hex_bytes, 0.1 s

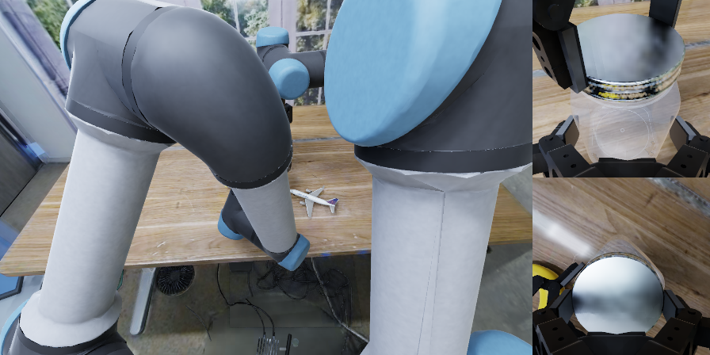R 12 481 625, 0 100 0, 82 0 58, 79. L 8 551 598, 16 57 81, 98 0 -20, 83. Camera 616, 0 72 69, 100 1 0

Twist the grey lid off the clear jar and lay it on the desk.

7FF8007F98008018084B48008008008008008004B4
